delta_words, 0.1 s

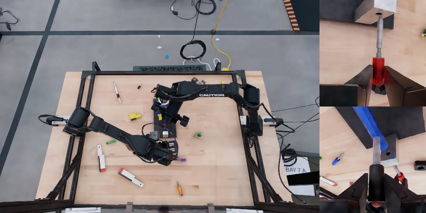R 8 903 303, -34 85 -41, 88 13 -46, 16. L 9 954 202, 43 86 29, 89 -46 2, 13. Camera 1023, -2 92 40, 100 2 0

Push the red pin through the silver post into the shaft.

R right 0 tipaway 0 close 16 L down 1 away 4 tipaway 0 close 13
